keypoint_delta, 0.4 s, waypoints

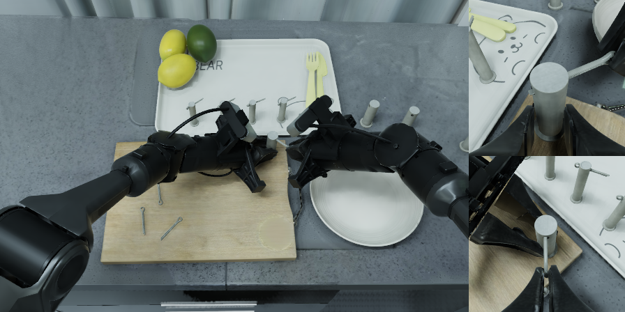R 100 626 382, -54 71 45, 63 -1 78, 3. L 57 667 410, 77 52 37, 43 2 -90, 19. Camera 705, 0 86 51, 100 1 0

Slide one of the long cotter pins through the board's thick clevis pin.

R492502508503500505498500498 L500500500492500517508500483
